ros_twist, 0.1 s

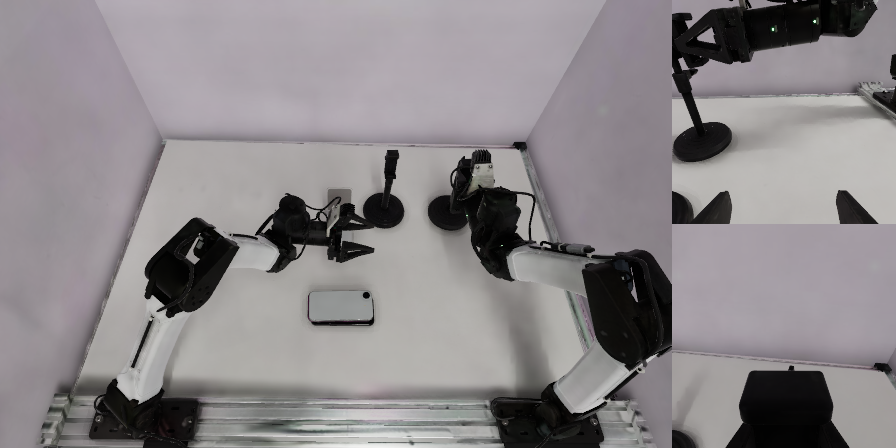R 488 -273 201, 99 1 -14, 3 -100 9, 35. L 361 -48 131, -5 -100 -3, -100 5 -1, 62. Camera -103 34 888, 55 -1 -84, 0 -100 1

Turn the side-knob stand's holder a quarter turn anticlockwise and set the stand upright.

right_twist: {linear: {x: 0.001, y: -0.002, z: -0.029}, angular: {x: 0.00, y: 0.00, z: 0.00}}
right_gripper: {position: 0.000}
left_twist: {linear: {x: 0.000, y: 0.004, z: 0.001}, angular: {x: 0.00, y: 0.00, z: 0.00}}
left_gripper: {position: 0.062}
